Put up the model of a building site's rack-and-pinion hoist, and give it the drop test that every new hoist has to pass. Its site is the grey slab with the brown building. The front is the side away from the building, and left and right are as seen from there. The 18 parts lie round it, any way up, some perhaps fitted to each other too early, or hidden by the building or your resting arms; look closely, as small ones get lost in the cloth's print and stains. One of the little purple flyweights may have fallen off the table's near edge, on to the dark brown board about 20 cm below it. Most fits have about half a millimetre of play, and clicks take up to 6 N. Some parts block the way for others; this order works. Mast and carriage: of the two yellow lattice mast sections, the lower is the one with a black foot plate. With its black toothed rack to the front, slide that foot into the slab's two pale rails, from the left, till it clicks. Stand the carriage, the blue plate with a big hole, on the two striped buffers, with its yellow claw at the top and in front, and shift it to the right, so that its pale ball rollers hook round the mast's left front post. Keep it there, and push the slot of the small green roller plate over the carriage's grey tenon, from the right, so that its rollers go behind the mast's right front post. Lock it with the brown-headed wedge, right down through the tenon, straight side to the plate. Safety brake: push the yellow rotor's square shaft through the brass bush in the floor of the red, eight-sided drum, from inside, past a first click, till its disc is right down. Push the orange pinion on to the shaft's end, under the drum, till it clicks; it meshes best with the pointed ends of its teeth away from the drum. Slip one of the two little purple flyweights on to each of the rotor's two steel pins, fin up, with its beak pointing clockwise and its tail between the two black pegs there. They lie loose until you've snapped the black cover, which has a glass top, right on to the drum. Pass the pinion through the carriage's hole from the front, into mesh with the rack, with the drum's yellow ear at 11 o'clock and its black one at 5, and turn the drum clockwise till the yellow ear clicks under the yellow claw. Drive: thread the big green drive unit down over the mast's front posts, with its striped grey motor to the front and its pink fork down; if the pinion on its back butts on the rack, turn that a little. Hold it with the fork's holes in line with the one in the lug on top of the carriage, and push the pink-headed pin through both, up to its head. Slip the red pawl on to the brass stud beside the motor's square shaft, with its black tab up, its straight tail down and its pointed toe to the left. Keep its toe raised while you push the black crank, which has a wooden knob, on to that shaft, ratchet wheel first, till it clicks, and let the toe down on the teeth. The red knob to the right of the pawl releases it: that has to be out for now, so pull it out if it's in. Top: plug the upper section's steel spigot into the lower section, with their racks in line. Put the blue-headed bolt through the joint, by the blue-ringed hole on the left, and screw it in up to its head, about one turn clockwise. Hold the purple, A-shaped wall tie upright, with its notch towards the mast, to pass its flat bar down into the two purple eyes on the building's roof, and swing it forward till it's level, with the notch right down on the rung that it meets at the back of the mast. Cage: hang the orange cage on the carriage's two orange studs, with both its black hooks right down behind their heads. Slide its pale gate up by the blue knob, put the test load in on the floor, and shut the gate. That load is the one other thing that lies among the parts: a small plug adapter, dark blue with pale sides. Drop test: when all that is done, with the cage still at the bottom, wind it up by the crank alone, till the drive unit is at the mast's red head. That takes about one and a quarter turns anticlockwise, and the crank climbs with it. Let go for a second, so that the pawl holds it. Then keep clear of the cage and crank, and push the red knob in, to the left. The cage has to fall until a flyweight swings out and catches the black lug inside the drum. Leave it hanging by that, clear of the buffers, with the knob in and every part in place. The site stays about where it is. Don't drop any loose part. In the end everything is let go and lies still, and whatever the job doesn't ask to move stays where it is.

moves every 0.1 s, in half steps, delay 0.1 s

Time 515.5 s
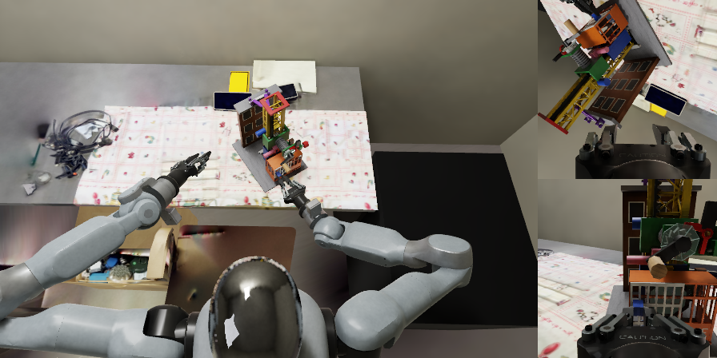C565 R509787388449524583585501552014e619724292 L450734381540542582415550515050e363668259

R500516500
R500514502
R500514500
R500516500
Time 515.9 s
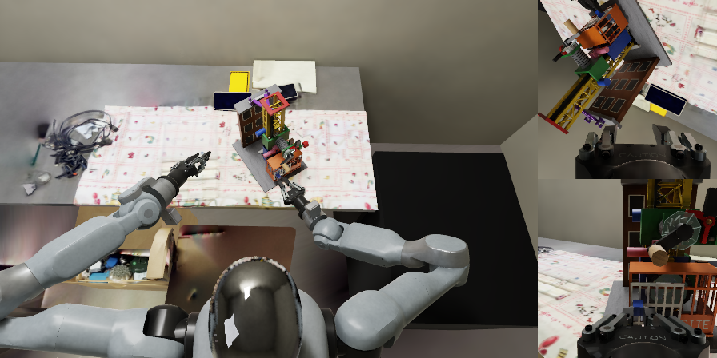C565 R509791388449524583585501552014e618726293 L450734381540542582415550515050e363668259

R500516500
R500516502
R500512500
R500506500
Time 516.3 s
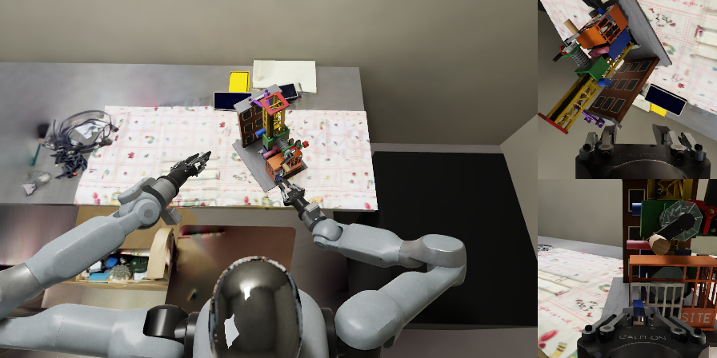C565 R509793388449524583585501552014e618727293 L450734381540542582415550515050e363668259

hold
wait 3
R500500500500500500514
R500500500500500500512
R500500500500500500509
